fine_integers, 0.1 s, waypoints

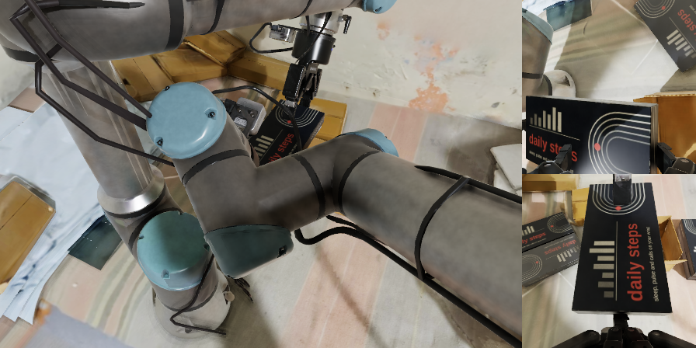R 173 304 229, 48 21 -85, 29 -95 -7, 1. L 345 349 250, -48 -16 -86, 83 24 -50, 88. Camera -117 -1 702, 49 47 -73, 69 -72 0
17302,30427,22913,-28651,-4024,-7908,72,34454,34866,25019,-16561,-22242,6132,8760

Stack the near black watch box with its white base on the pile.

17496,30758,22876,-28823,-3575,-8047,0,34471,34592,25009,-16806,-21979,6075,8719
